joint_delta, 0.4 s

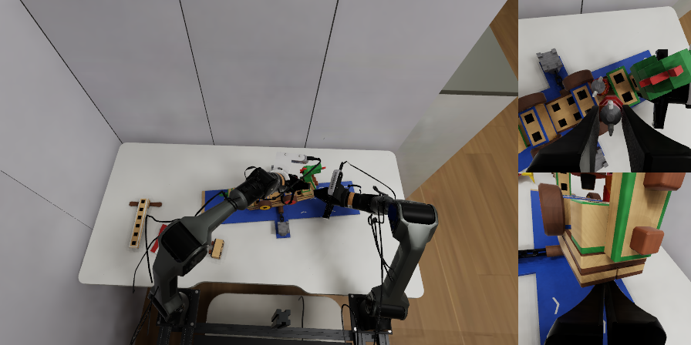R joints -5 121 -52 -83 -60 10, 389 -145 87, 37 84 -41, 93 -30 23, 0. L joints -42 112 -90 -3 38 -28, 369 -55 209, 41 -43 -80, -31 -89 32, 22. Camera -82 42 1089, 48 1 -88, 2 -100 0

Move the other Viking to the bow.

L500506497508511497486
